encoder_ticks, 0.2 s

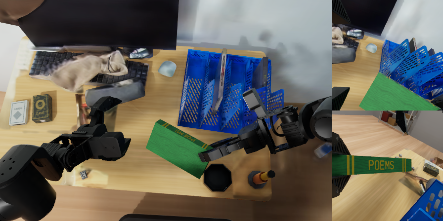R joints -85 -61 91 -109 -119 55 18, 324 -42 222, -25 79 -56, 55 -37 -75, 34. L joints 47 84 56 -156 38 53 -21, 398 190 287, 65 -37 -67, -76 -23 -61, 108. Camera 148 61 1071, 34 2 -94, 6 -100 0
1083,1350,3087,809,698,2672,2250,34,2588,3003,2681,268,2481,2650,1809,108

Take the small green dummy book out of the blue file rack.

1084,1350,3086,809,691,2672,2254,0,2599,3141,2677,268,2547,2650,1904,108
